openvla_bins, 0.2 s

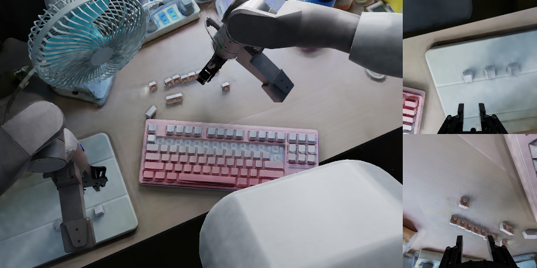R 15 -132 1048, -25 19 95, -60 74 -31, 38. L -214 102 953, 0 38 93, -98 20 -8, 22. Camera 986, 0 -38 -93

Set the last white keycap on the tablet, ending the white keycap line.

128 128 128 128 128 128 134 158 99 138 127 136 146 77
